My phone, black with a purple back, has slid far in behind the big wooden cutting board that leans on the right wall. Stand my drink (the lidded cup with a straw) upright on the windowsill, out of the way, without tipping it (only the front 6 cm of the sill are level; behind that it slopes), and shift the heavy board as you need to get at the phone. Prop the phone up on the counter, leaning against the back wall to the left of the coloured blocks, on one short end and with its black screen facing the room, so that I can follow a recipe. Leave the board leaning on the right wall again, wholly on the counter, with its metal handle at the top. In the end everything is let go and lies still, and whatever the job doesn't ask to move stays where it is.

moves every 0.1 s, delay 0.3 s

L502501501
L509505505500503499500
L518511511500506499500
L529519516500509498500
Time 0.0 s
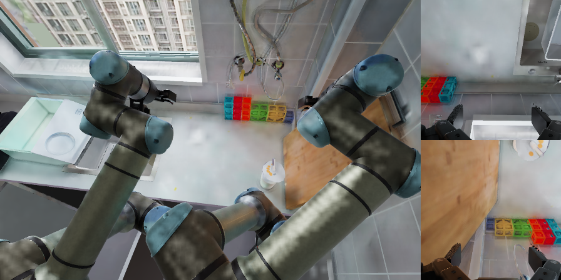C558 R578643367507588547401501514087 L446645386508588547401501515087

L538525519500512498500
L547531520500515497500
L553537521500517496500
L559542519501519495500
L563546515501521495500
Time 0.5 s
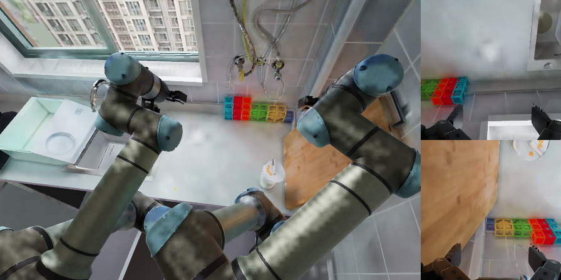C558 R578643367507588547401501514087 L457652391516587546404504527087

L566549509502523495500
L567551503502524495500
L567553495503525494500
L565553487503526493500
L561553479504527493500
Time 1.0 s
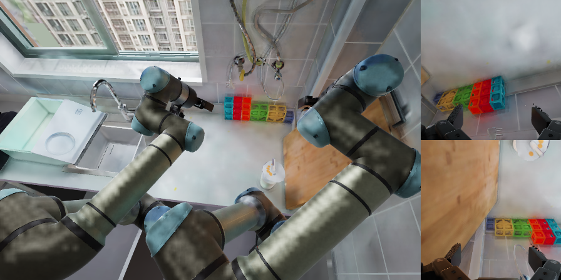C558 R578643367507588547401501514087 L488673398539584538420510559087

L556550472505527493500
L550548465505527492500
L544544459505526492500
L537540454505526492500
L531535450506524492500
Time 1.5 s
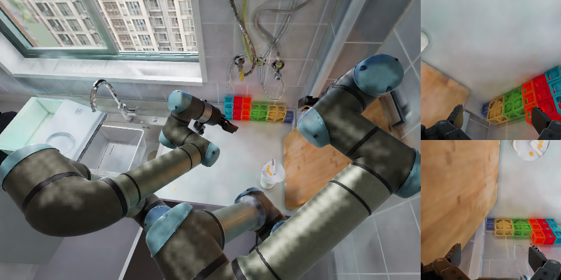C558 R578643367507588547401501514087 L513694390559577524449513585087

L523530448506523491500
L517525448506521492500
L512520451505520492500
L508516453505518493500
L504512458504516493500
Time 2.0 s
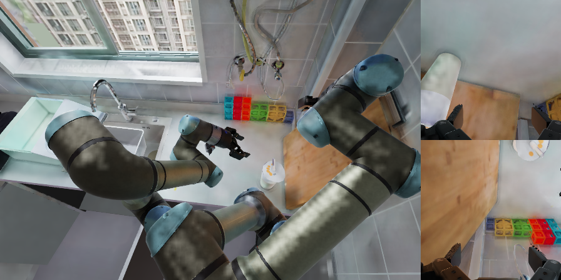C558 R578643367507588547401501514087 L528712366576565502490508599087

L501509463504514494500
L500506470503511495500
L499504477502508496500
L499502486501504498500
L499502494
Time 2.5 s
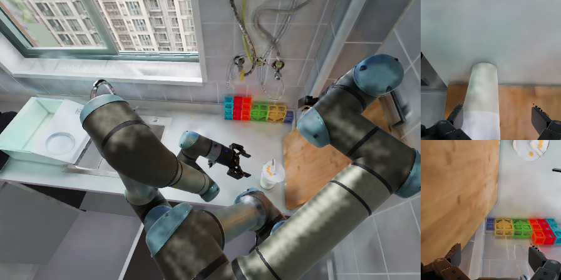C558 R578643367507588547401501514087 L530717347581557487515501599087

hold
hold
hold
hold
L506502499499500497500
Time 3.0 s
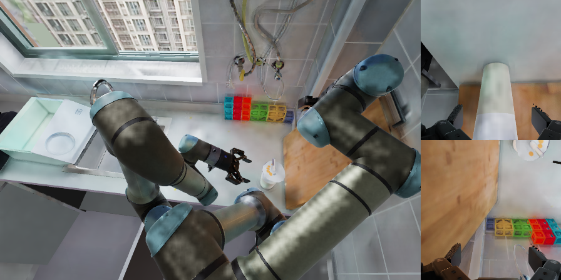C558 R578643367507588547401501514087 L530717344581556484519500598087

L511503498499500493500
L516504498498501491500
L516504498498501491500
L516504498498500491500
L515504497498500491500
L516504497498500491500
